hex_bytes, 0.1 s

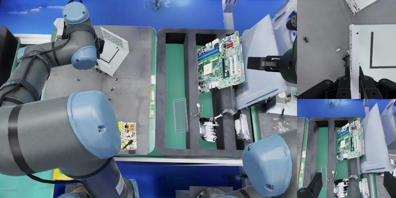R 301 548 280, 2 87 48, 100 0 -4, 88. L -217 921 480, 0 100 0, 52 0 85, 12. Camera 992, 0 95 32, 100 0 0

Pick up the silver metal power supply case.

8008008008008008000018027AF7FC800800800DF5
